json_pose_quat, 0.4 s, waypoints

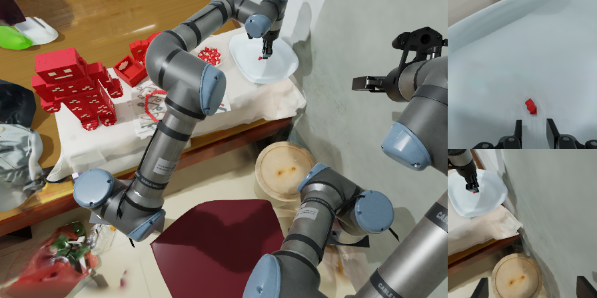R 261 -322 435, 50 0 -87, 0 -100 -1, 88. L 674 -98 37, 0 0 -100, 100 7 0, 29. Camera -172 25 1039, 37 1 -93, 8 -100 2
{"right": {"position": [0.261, -0.322, 0.435], "rotation": [0.003, -0.966, 0.002, -0.257], "gripper": 0.088}, "left": {"position": [0.674, -0.098, 0.037], "rotation": [0.000, -0.682, -0.732, 0.003], "gripper": 0.029}}

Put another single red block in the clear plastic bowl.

{"left": {"position": [0.669, -0.090, 0.038], "rotation": [0.001, -0.830, -0.557, 0.001], "gripper": 0.028}}
